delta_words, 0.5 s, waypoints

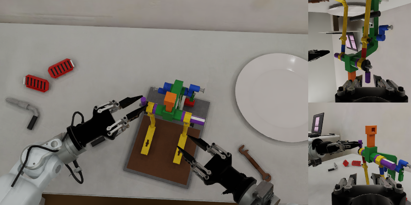R 79 882 293, -69 23 68, 70 0 71, 39. L -32 835 384, 87 -15 46, -47 0 88, 29. Camera 1092, 0 91 42, 100 0 0

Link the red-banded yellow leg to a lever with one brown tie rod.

R left 58 down 45 away 45 tipnear 12 cw 13 tipright 14 open 1 L left 2 up 1 tipaway 1 open 5
